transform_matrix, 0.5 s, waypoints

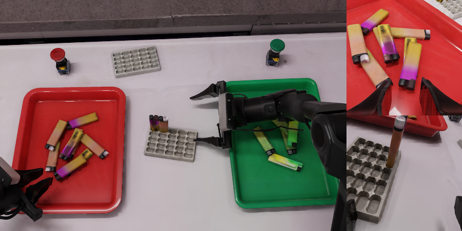R 386 -80 33, 12 88 -46, 97 0 24, 100. L 253 275 55, 56 -59 -58, -68 -73 9, 30. Camera -2 0 871, 43 -2 -90, -6 -100 0
right matrix: -0.209 0.971 0.117 0.386 0.477 -0.003 0.879 -0.080 0.853 0.240 -0.463 0.033; gripper: 0.100
left matrix: 0.470 -0.682 0.560 0.253 -0.346 -0.726 -0.594 0.275 0.812 0.085 -0.578 0.055; gripper: 0.030

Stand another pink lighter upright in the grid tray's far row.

right matrix: -0.202 0.973 0.114 0.385 0.497 0.002 0.868 -0.083 0.844 0.232 -0.484 0.029
left matrix: 0.346 -0.835 0.428 0.267 -0.537 -0.550 -0.639 0.254 0.769 -0.009 -0.639 0.022
